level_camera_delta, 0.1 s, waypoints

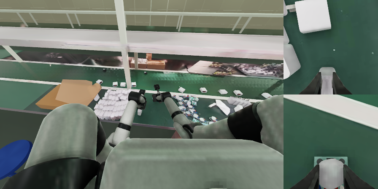R 131 628 575, -15 74 65, 97 -1 24, 27. L -6 587 442, 14 89 42, 95 -1 -30, 13. Base. Camera 669, 0 72 70, 100 0 0

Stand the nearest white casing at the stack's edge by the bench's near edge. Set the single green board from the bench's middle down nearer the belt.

R499499501500499501473 L500501500500500500487 B499500500
